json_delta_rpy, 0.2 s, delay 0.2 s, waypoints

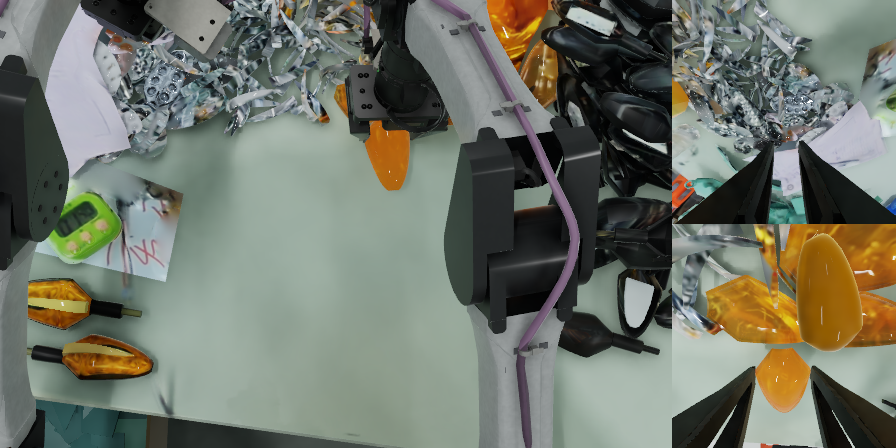R 435 -81 41, -4 -1 -100, 21 -98 0, 54. L 472 188 130, 14 -2 -99, -93 35 -14, 25. Camera 4 -3 839, 36 -4 -93, 13 -99 9

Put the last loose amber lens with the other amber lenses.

{"right": {"position": {"x": 4.0, "y": 0.5, "z": -16.0}, "rotation": {"roll": 0.0, "pitch": 0.3, "yaw": -2.3}, "grip": 0.48}, "left": {"rotation": {"roll": 0.1, "pitch": 0.6, "yaw": -0.7}}}
